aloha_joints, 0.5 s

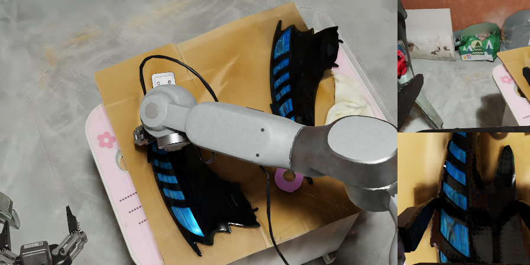R joints 8 79 -68 45 138 -27 53, 671 -82 30, 26 -8 -96, -20 -98 2, 87. L joints 77 -77 -29 -115 -12 22 3, 540 201 218, 95 -15 -28, -15 -99 1, 100. Camera 104 86 1271, 40 -17 -90, -39 -92 0
[1.345, -1.352, -0.498, -2.001, -0.201, 0.383, 0.058, 1.00, 0.139, 1.383, -1.188, 0.793, 2.402, -0.474, 0.920, 0.87]

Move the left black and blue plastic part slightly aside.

[1.345, -1.352, -0.498, -2.001, -0.201, 0.383, 0.058, 0.99, 0.140, 1.394, -1.195, 0.777, 2.402, -0.470, 0.907, 0.77]
